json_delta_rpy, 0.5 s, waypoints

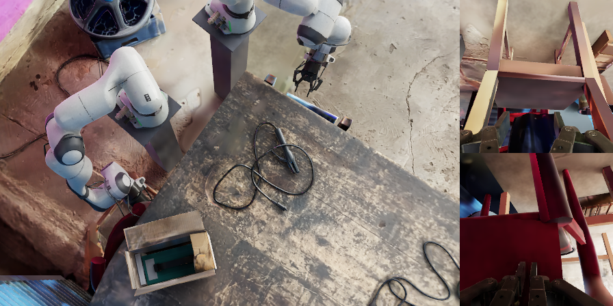R 273 -590 -296, 82 -7 -56, 11 99 4, 11. L 372 311 -286, 24 -74 -62, 95 31 0, 57. Camera 671 -555 2015, -15 18 -97, 75 66 0

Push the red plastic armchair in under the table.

{"right": {"position": {"x": -27.8, "y": -6.7, "z": 1.8}, "rotation": {"roll": -0.2, "pitch": 0.5, "yaw": 2.3}}, "left": {"position": {"x": -0.1, "y": 0.0, "z": 0.2}}}
